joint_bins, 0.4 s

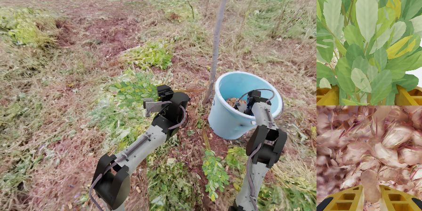R joints -25 131 122 -64 0 -28, 481 -428 110, 26 -10 -96, 11 -99 13, 14. L joints -44 98 90 -1 -61 -97, 448 63 385, 92 37 -8, 8 -1 100, 50. Camera -106 78 876, 69 -1 -72, -2 -100 0

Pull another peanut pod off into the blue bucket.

129 114 126 135 129 128 102 128 128 128 128 128 128 31
